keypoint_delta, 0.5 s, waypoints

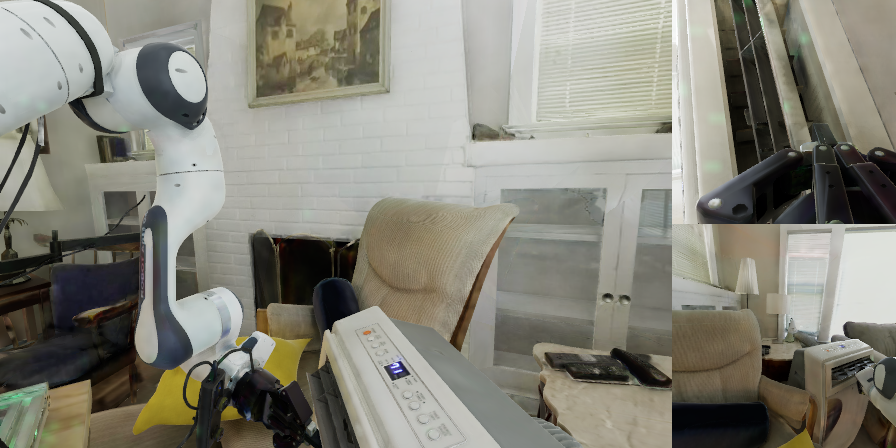R -27 413 488, 82 25 -51, -19 97 17, 0. Camera 532, 0 14 99, 100 1 0

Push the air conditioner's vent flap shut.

R502462496497501495497501494
